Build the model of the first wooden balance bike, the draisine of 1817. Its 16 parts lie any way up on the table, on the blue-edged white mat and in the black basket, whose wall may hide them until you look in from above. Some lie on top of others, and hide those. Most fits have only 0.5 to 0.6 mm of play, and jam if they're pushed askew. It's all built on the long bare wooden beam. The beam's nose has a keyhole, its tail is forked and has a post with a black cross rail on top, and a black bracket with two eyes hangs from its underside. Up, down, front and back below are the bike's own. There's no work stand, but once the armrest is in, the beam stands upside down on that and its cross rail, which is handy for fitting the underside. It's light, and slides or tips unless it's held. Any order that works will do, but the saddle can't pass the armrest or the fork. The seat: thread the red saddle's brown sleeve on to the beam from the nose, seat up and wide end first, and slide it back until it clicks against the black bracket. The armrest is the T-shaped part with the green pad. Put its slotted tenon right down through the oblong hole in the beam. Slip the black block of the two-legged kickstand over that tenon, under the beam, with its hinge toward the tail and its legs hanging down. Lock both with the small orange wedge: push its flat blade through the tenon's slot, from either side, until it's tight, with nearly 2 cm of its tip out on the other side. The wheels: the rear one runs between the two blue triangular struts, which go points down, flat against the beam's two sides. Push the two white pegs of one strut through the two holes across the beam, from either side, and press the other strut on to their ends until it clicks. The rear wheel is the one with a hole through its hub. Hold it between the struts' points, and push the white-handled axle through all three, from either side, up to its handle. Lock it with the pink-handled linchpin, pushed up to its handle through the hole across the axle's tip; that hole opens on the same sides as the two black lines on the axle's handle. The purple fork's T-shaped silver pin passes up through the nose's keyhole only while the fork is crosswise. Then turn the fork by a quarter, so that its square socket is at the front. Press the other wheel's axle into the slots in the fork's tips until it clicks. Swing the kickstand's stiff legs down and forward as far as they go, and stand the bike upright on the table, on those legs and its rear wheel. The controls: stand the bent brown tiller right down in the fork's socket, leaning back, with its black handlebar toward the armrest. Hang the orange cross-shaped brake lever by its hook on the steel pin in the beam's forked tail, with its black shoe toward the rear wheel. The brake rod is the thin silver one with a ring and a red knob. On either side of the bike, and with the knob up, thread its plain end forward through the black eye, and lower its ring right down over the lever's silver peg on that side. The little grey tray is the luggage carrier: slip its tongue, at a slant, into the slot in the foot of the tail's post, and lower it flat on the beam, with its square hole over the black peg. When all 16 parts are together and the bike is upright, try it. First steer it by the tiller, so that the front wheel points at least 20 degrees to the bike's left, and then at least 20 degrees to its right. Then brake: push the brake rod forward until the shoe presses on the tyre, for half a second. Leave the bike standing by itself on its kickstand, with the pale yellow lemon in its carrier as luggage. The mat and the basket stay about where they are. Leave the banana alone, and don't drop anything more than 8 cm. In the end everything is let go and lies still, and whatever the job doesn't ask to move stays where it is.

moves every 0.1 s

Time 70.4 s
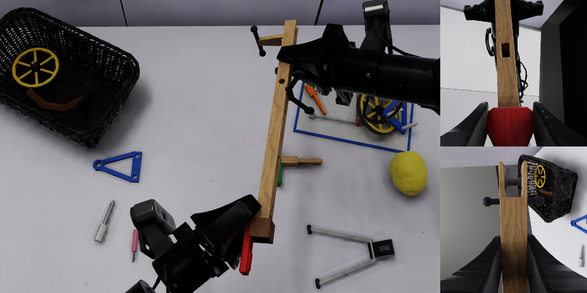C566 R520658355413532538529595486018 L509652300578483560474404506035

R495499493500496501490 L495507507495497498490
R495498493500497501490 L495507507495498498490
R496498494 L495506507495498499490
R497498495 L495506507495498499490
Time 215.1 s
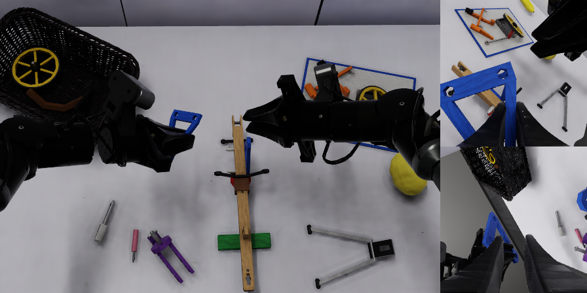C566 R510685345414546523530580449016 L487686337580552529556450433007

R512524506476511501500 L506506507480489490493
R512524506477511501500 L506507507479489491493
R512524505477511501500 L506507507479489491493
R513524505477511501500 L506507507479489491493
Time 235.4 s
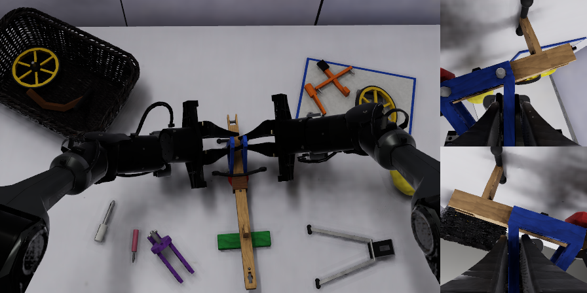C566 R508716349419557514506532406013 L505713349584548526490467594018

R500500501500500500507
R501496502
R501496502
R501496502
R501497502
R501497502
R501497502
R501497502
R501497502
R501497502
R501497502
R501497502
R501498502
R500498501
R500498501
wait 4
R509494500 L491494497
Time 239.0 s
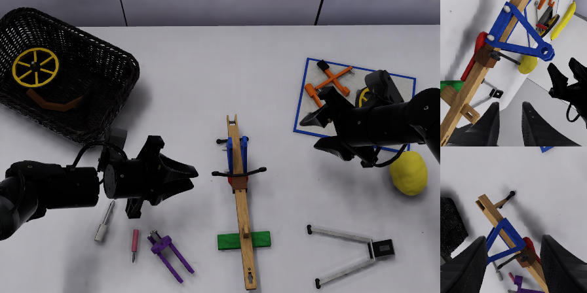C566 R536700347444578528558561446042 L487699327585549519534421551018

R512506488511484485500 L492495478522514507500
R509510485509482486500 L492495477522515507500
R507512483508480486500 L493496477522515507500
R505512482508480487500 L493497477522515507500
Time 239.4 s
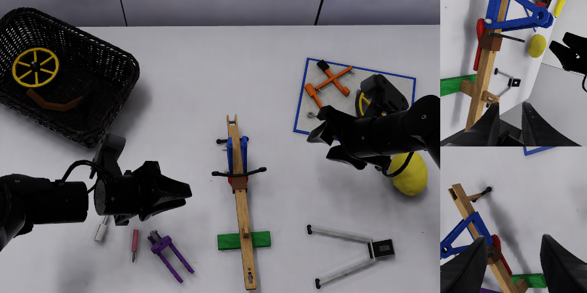C566 R540704342451584525576555464042 L485697319585550517546415525018

R504512481507479487500 L493498477522514506500
R505512481507479487500 L493498476521514506500
R506512481506478488500 L494499476522515506500
R506511481506478488500 L494499476522515506500
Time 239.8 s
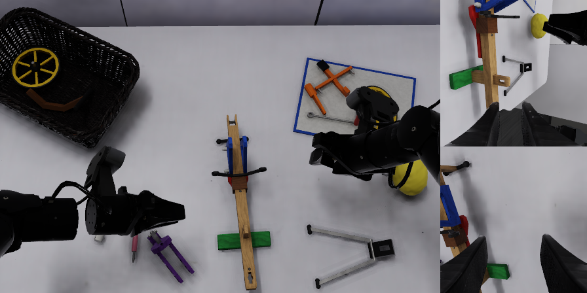C566 R542708336459589518590543490042 L483696309585551515552415494018

R507511481506478488500 L496500484515510505500
R507510481505478489500 L497500492508505503500
R508510481505478489500 L498500499503502501500
R508510482504477489500 L498500501
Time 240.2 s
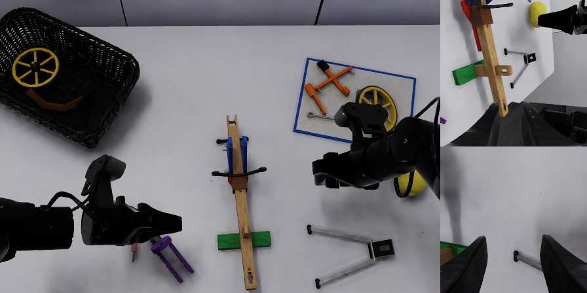C566 R544711330466593513594533510042 L482696307585552514553416486018

R509509482504477489500
R509509482504477489500
R510508482503477490500
R510508482503476490500
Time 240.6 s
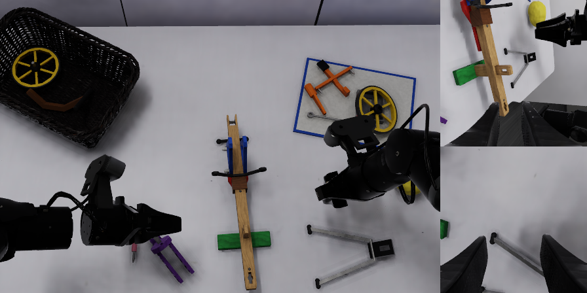C566 R547714325474596509591521535042 L482696307585552514553417485018

R511507482502476490500
R511507482502476490500
R511507483501477490500
R512507483501476490500
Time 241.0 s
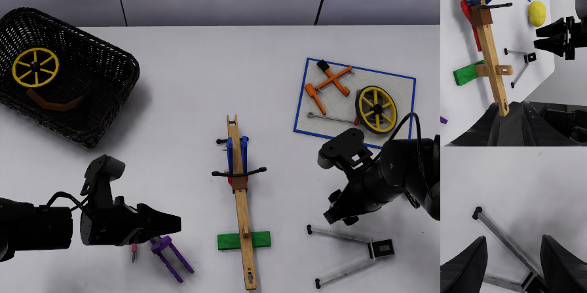C566 R550716321483598505581511558042 L482696307585552514553417485018

R513506483501476491500
R513505484500476491500
R513505485500476491500
R513505485500476491500
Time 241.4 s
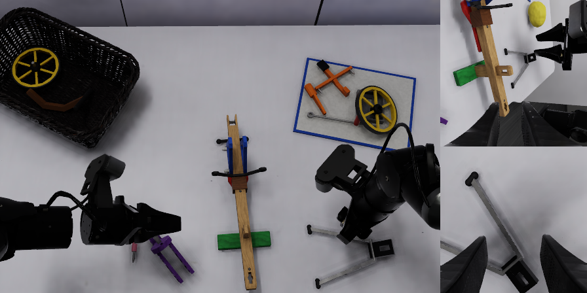C566 R555718317493600502564503577042 L482696307585552514553417485018

R514504485499476491500
R514504486499476491500
R514503487499476491500
R514503486499476490500
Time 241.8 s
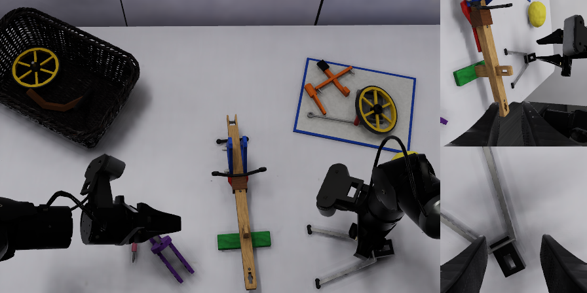C566 R559719313502600500542499591042 L482696307585552514553417485018

R514502487498477491500
R515502488498477491500
R510501491498484494500
R509501492498485494500
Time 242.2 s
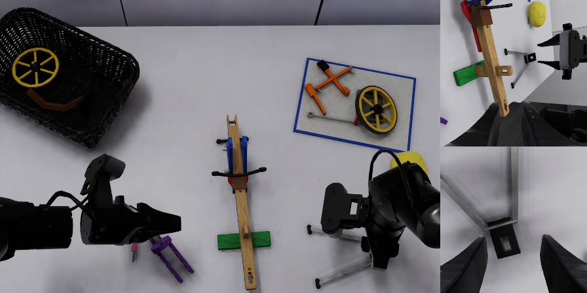C566 R563720310511599500521498598042 L482696307585552514553417485018

R508501493498486494500
R509501492498485494500
R507501493498490496500
R507500493498490496500
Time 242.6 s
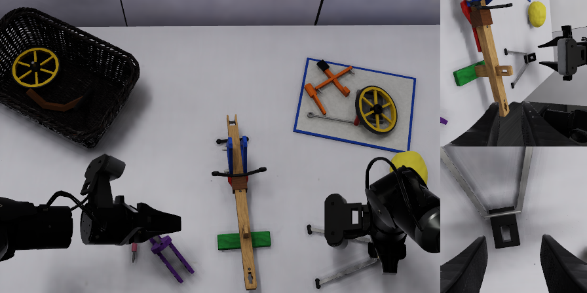C566 R565720309517599501506498600042 L482696307585552514553417485018

R507500493498489496500
R509500492497486495500
R508500493497489495500
R505500494498493497500
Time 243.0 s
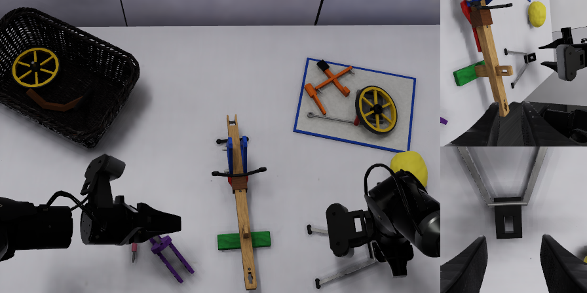C566 R567720308521598501495500600042 L482696307585552514553417485018

R502500495499497499500
R501501496
R500501496
R500501496
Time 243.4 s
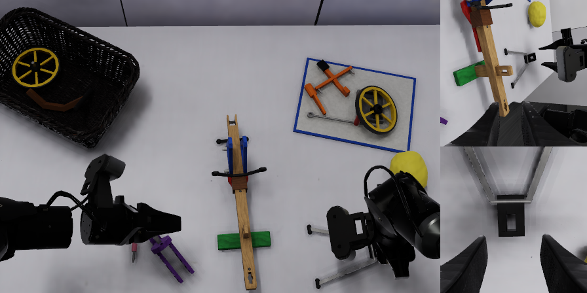C566 R567720308521598501494501600042 L482696307585552514553417485018

R500500497
hold
hold
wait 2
R502509501
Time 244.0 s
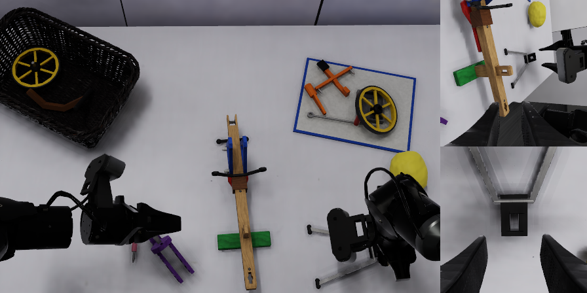C566 R567720307522598500493501600042 L482696307585552514553417485018

R503516501
R504520502
R504520503
R505517503
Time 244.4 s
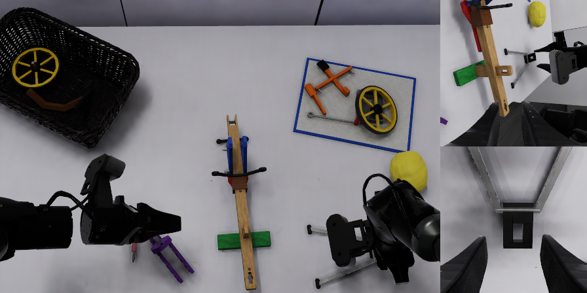C566 R568725306521598500491502600042 L482696307585552514553417485018

R505515503
R505513502
R504511502
R504511502
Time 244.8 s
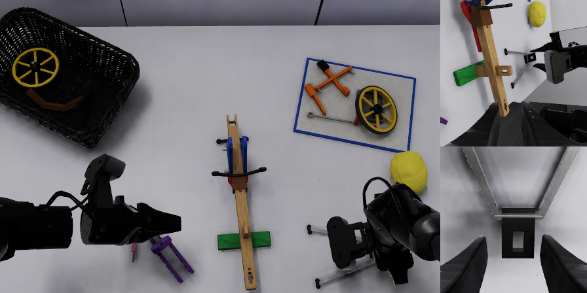C566 R569728306521598501491501600042 L482696307585552514553417485018

R504512502
R504511502
R504508501500502499460
R503505501500502499460
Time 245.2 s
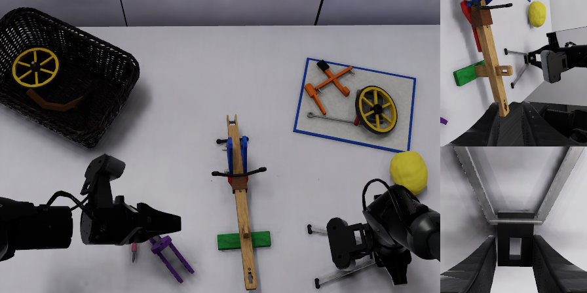C566 R569730307522598501491501600027 L482696307585552514553417485018

R503504501500502499473
R502504501500501500475
R502504501500501500476
R502504500499501500476
R502504500
R502503500
R502503500
R502503500
R501503500
R501503500
R501503500
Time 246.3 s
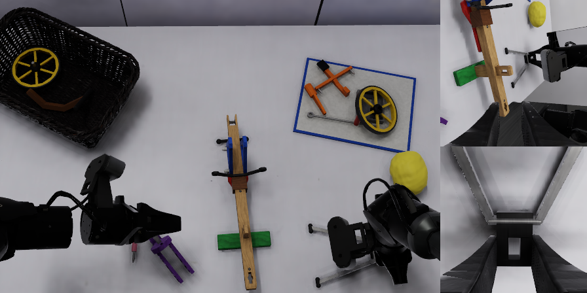C566 R569730307522598501492501600026 L482696307585552514553417485018

R501503500
R501503500
R501503500
R501503500
R501503500
R501503500
R500491500 L501505491500504506500
R500480500500500500490 L503510482500508512500
R492470504503505501490 L500514477502510517500
R485462507505509502490 L497515477504511520500
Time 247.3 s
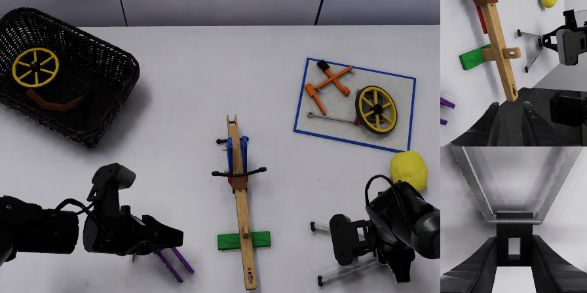C566 R570726308522597501494500600026 L482699301579561506561423480018

R476467510508515504490 L493514482507509522500
R470474511509520505490 L490512486509508522500
R466480511510522506490 L487509492512506522500
R465482511511523506490 L486506497513506521500
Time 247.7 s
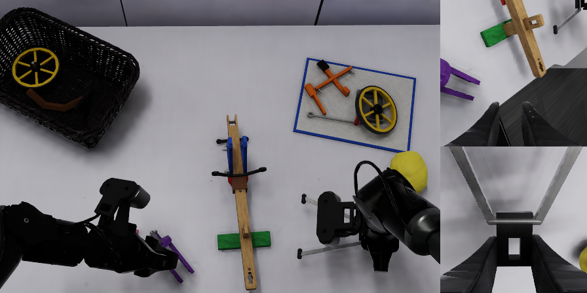C566 R562719311520598506514491599026 L479703295563577504573441466018

R464483510510523507490 L486501504516505519500
R464483509509524507490 L486496508518504518500
R463484507508524508490 L488490513521503516500
R463484505508523508490 L489486517523501514500
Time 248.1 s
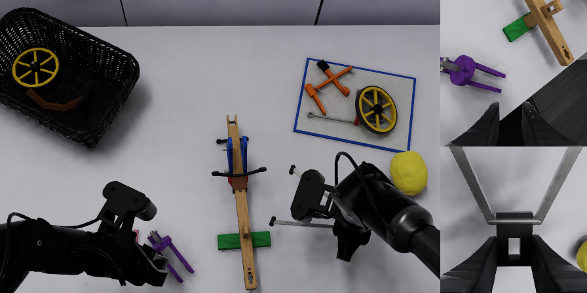C566 R552716315516598512539482590026 L475703295548587513579464451018

R462484503508523508490 L492479520524501511500
R462484502508523509490 L494474522525501509500
R462483501507524509490 L497467524526501506500
R462483500506523510490 L500463524527502504500
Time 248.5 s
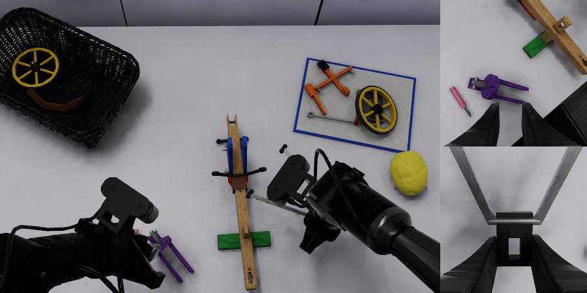C566 R541713316513598518562478576026 L473697300539586532580486442018

R462482498506523510490 L503461521526502501500
R462482496505523511490 L505461519524502499500
R462482495505523511490 L506471514517501498500
R462481494504523511490 L505480510511500497500
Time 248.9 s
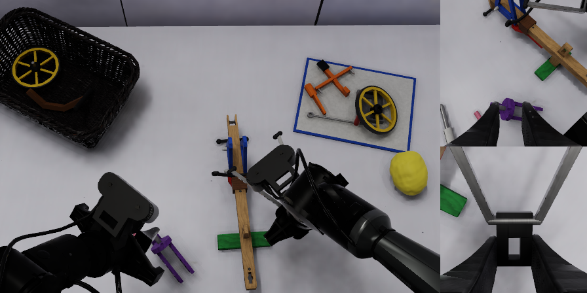C566 R530709316508597521581481556026 L473689304538579547578500438018

R462481492504523511490 L505487507506499497500
R462481490503523511490 L504489505505499497500
R463481488503523512490 L505489505505500497500
R465481487502522512490 L504490505505500497500
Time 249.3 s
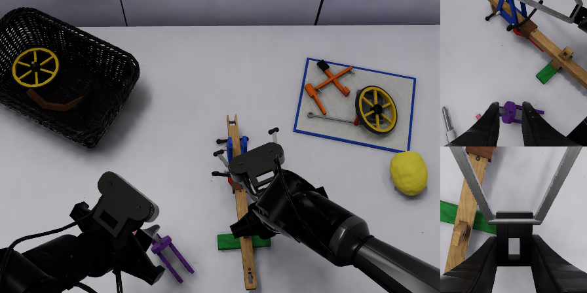C566 R519705314504597525594488533026 L473688305538578549579501438018

R474484490501516509490 L504491504504500497500
R477489490501514508490 L503494503502500498500
R478493490500513507490 L501497501
R478494489501512507490
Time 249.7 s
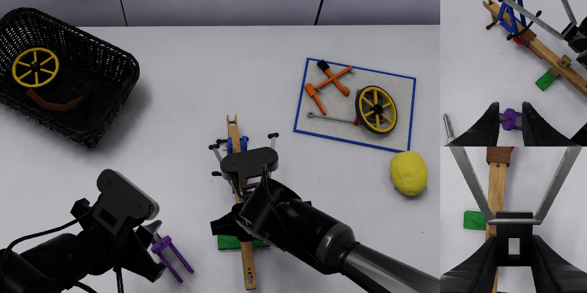C566 R513705312502597525598494517026 L474686306540576551579501438018

R483493491500509506490
R488496494500505504490
R491499497501502504490
R492501498501500503490
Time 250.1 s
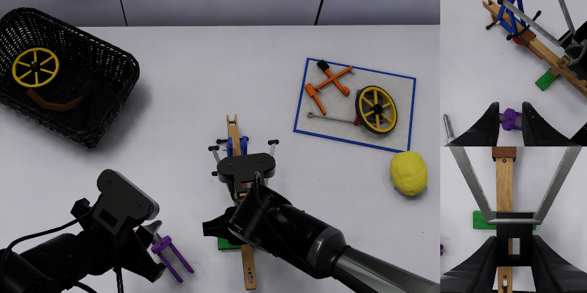C566 R511706311501597525599496510026 L474686306540576551579501438018

R493501498501500503490
R494503497
R494503497
R494501497
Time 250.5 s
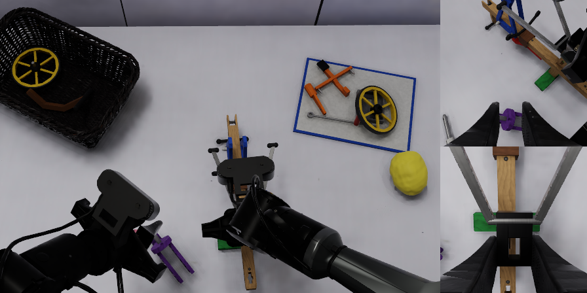C566 R510709310501597525600497509026 L474686305540576551578500438018

R494498498
R495496498
R495495498
R495494498
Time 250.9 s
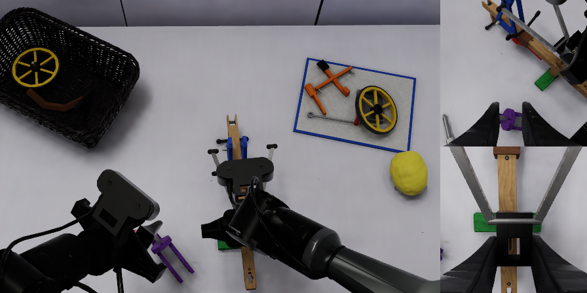C566 R510709310501597525600497509026 L474686305540576551578500438018

R495494498
R496494498
R497494499
R498495500
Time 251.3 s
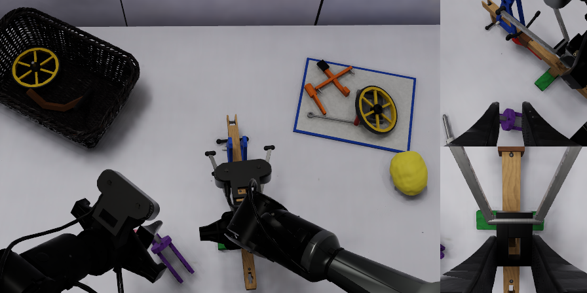C566 R509709310500597525599497510026 L474686305540576551578500438018

R499495501
R499497501
R499498501
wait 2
R500502501
R500505501
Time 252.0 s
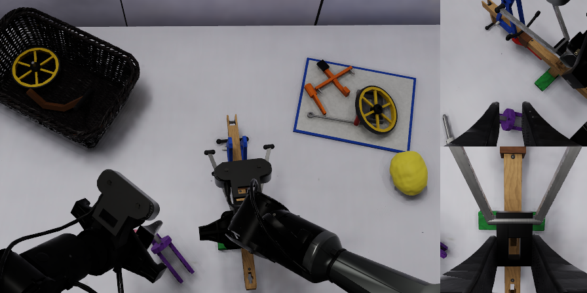C566 R509708310499597526599498510026 L474686305540576551578500438018

R500507501500501500490
R501509501
R503509500
R504509499
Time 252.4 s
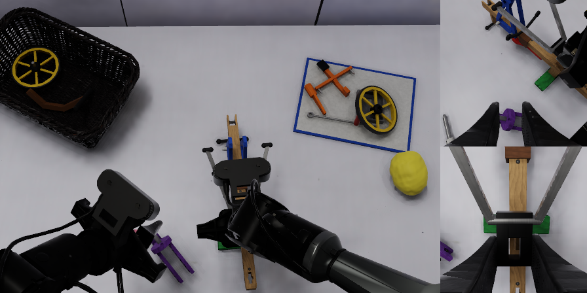C566 R508708311497596527600500510026 L474686305540576551578500438018

R504509499
R504509499
R504509499
R504507499
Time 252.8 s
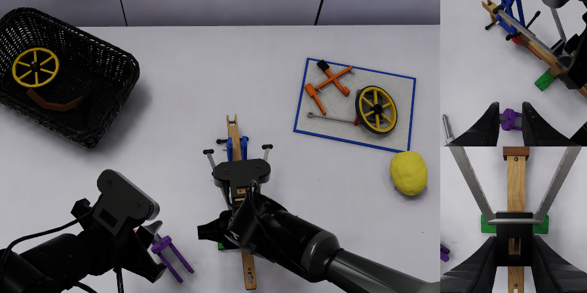C566 R508709310499596526600499510026 L474686305540576551578500438018

R502504499
R501502500
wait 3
R500502500
R500504500
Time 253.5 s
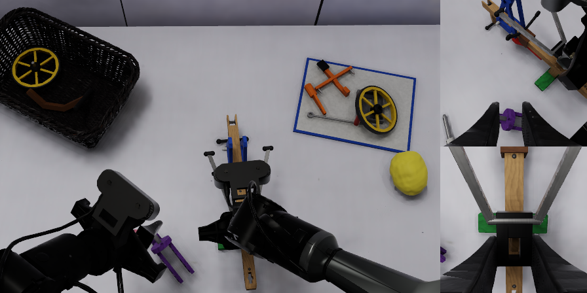C566 R509711310499597526600498510026 L474686305540576551578500438018

R501506500
R501506500
R500507501
R500508501
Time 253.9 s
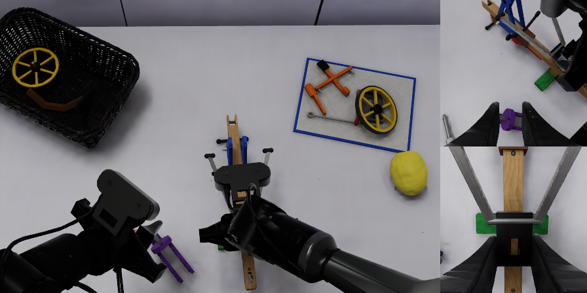C566 R509713310500597526599498510026 L474686305540576551578500438018

R500506501
R500506501
R500507501
R500507501
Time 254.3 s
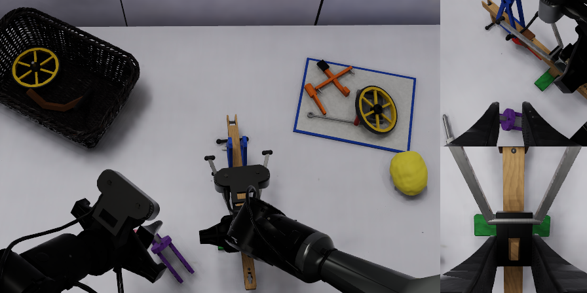C566 R509715310499597526599498510026 L474686305540576551578500438018

R500505500
hold
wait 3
R500503500
R500506500
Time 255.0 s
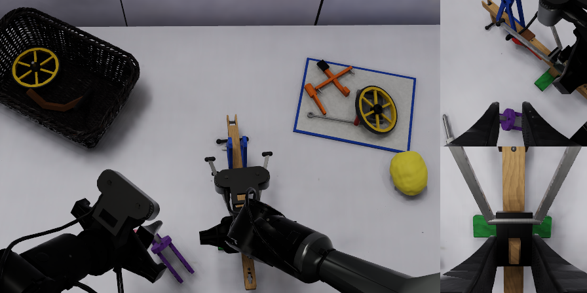C566 R509716310499597526600498510026 L474686305540576551578500438018

R500505500
R500505500
R500504500
R500504500
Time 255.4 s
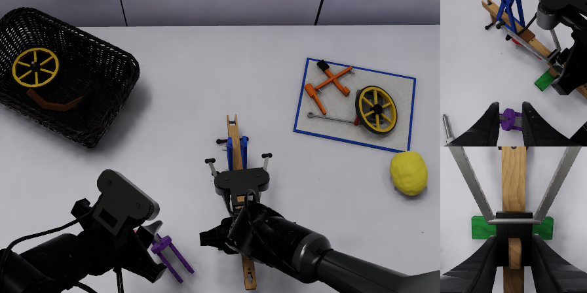C566 R509718310499597526600498510026 L474686305540576551578500438018

R500504500
R500503500
hold
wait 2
R500501500500501500514
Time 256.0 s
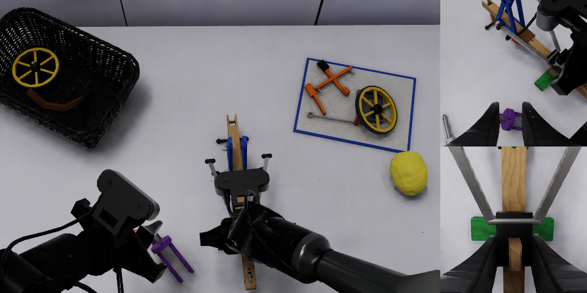C566 R509718310499597526600498509026 L474686305540576551578500438018

R500501500500501500511
R500501500499500500509
hold
hold
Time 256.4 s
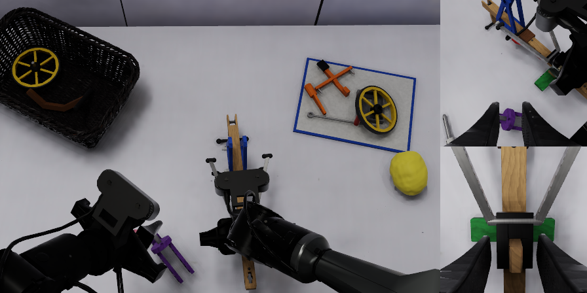C566 R509719310499597526600498509036 L474686305540576551578500438018

hold
hold
hold
hold
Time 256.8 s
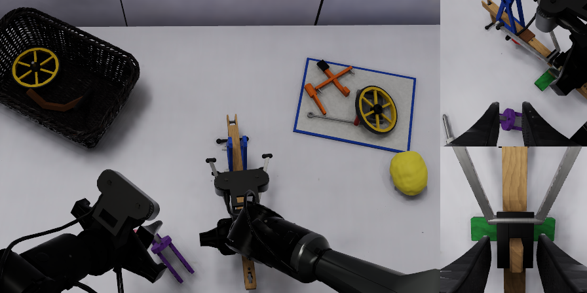C566 R509719310499597526600498509036 L474686305540576551578500438018

hold
hold
hold
R499490498
R498481495
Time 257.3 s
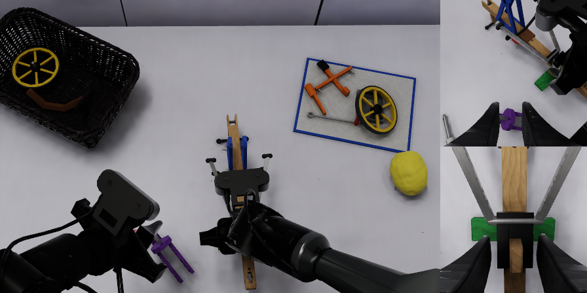C566 R509718310499597525600498509036 L474686305540576551578500438018

R498469503502497501500
R497461512504495501500
R497459529508492502481
R499460543510490502481
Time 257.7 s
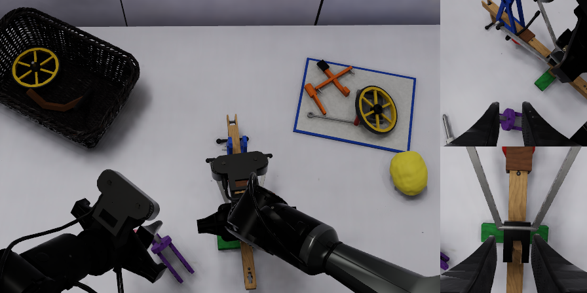C566 R508708315497596529599499514023 L474686305540576551578500438018

R502460551513489501490
R505460555514489499500
R509460554515489497500
R513462553514490496500
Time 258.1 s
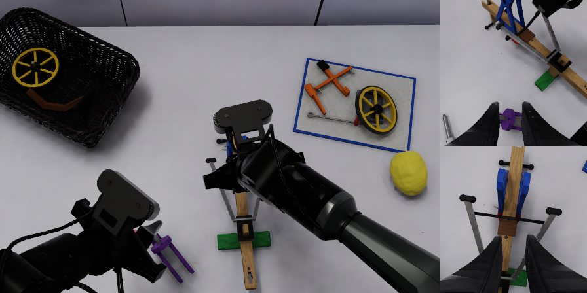C566 R509695333492590542597497524018 L474686305540576551578500438018

R517463551514490495500
R519462550514491494500
R524473544510493493500
R529484539506496492500
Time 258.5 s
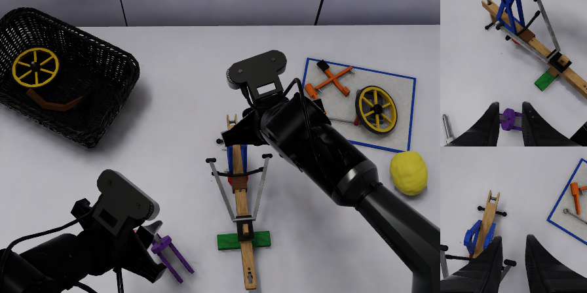C566 R516684348492585552594489532018 L474686305540576551578500438018

R527495531503497492500
R529506525498499493500
R531514521495500493500
R532518518494502494500
